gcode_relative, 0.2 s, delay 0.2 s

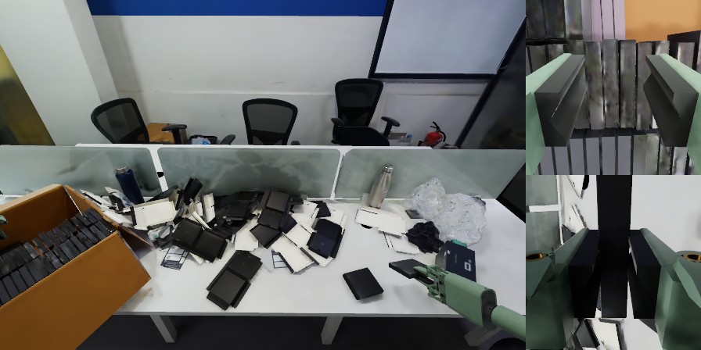R 508 -501 148, 81 14 -57, -56 -11 -82, 14. L 523 793 284, 12 12 -99, 82 -57 2, 35. Base. Camera 99 -1 821, 82 0 -58, 1 -100 0

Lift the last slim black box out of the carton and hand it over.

T1 G91 G1 X0.9 Y-11.4 Z-11.3 A-0.1 B0.3 C-0.2 S10.5
T2 G91 G1 X1.8 Y5.8 Z-18.3 A-0.3 B0.2 C0.2 S36.1
